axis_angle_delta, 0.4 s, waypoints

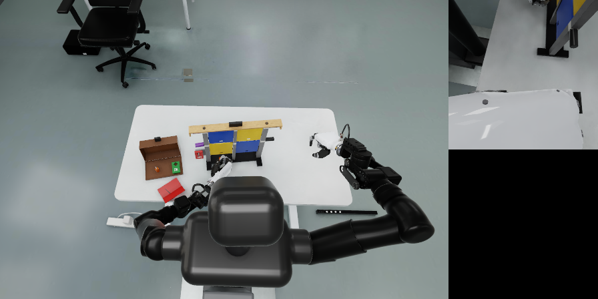R 400 -324 278, -3 50 -87, 98 18 7, 36, tips -54 109 197, -55 181 186, -64 128 153, -84 130 144, -104 131 134. L 449 70 68, 83 21 -52, 24 -97 -1, 17, tips 38 130 191, 45 178 196, 56 130 159, 76 134 150, 96 137 141. Camera -93 30 1190, 47 2 -88, 3 -100 -1

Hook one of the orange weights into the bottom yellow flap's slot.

right position: 0.0 0.0 0.0; gripper: 4.2; thumb: 0.0 0.1 0.0; index: 0.0 0.0 0.0
left position: 2.0 0.2 -0.4; rotation: 0.54 -0.74 0.41 0.1; gripper: 0.0; index: 0.0 -0.1 0.0
